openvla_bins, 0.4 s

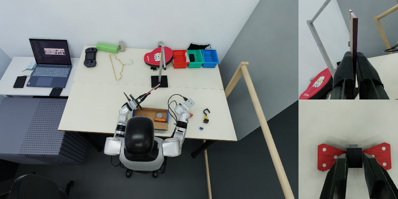R 257 80 1151, 43 9 90, 64 67 -38, 20. L -22 -26 1007, 78 -61 -9, 61 79 -1, 4. Camera 1072, 1 -49 -87

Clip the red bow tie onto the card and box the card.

128 128 128 128 128 128 20 128 128 128 128 128 128 0
